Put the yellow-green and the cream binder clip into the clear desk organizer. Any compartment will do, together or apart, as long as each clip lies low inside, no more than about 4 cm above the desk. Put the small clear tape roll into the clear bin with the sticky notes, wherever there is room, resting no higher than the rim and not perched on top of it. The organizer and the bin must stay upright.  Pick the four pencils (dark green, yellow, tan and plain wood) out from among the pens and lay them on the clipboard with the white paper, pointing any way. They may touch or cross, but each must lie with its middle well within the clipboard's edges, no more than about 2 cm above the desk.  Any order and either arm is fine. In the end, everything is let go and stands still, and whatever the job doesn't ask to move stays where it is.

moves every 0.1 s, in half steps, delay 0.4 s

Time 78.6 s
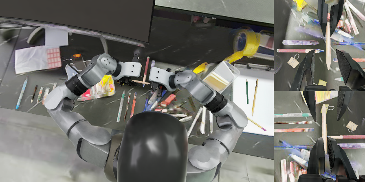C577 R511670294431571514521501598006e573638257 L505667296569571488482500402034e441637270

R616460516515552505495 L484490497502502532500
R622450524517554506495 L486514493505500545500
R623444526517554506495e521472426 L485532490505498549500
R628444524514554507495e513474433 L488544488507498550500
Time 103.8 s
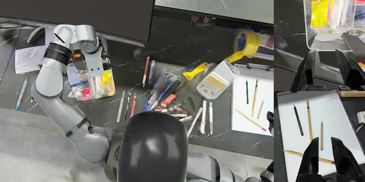C577 R630671265530571564591499458019e584631207 L465657313499600505402500481033e447606276

done
